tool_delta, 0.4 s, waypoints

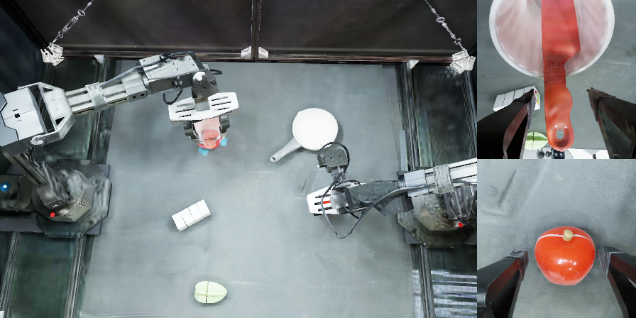R 220 1000 193, -2 99 17, 99 -1 16, 65. L -79 889 329, 6 97 -23, 98 -2 20, 49. Camera 1028, -1 95 30, 100 1 0

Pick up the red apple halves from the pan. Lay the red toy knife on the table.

R501502502499500501480 L497497509502499501480
